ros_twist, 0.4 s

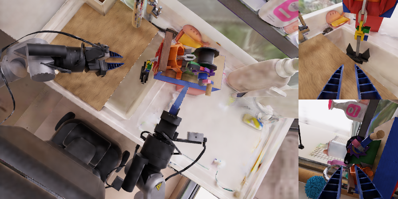R 412 -179 270, 99 15 9, 13 -28 -95, 27. L 415 63 67, 63 -62 -47, -70 -71 0, 23. Camera 249 -71 743, 15 -8 -98, 56 -81 15

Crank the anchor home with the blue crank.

right_twist: {linear: {x: 0.037, y: -0.085, z: -0.072}, angular: {x: -0.33, y: -0.13, z: 0.04}}
right_gripper: {position: 0.036}
left_twist: {linear: {x: 0.000, y: 0.000, z: 0.000}, angular: {x: 0.00, y: 0.00, z: 0.00}}
left_gripper: {position: 0.023}
